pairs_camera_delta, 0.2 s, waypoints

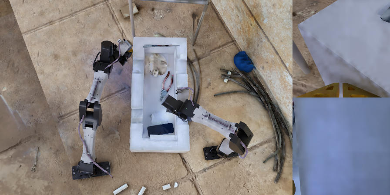R 173 41 1396, 5 -14 99, 100 7 -4, 81. L -87 -259 1486, 68 -42 60, 64 74 -20, 2. Camera 1511, -1 -27 -96

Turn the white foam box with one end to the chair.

R: position x=+0 y=-2 z=+1 rotation rx=+0.6 ry=+0.1 rz=-0.1 grip=-1 | L: position x=+18 y=+9 z=+4 rotation rx=-0.9 ry=+1.1 rz=+2.0 grip=+1
